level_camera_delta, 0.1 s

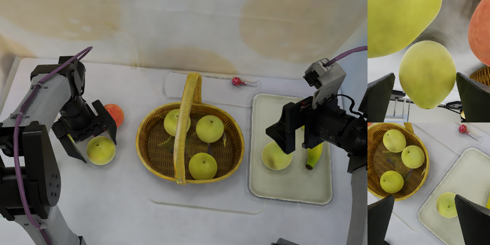R 221 619 274, -51 58 63, 84 18 51, 84. L -207 814 281, 10 98 -16, 81 1 58, 84. Camera 864, 2 92 40, 100 -2 0

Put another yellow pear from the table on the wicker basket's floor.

R500500500500500500501 L502505501501500500500
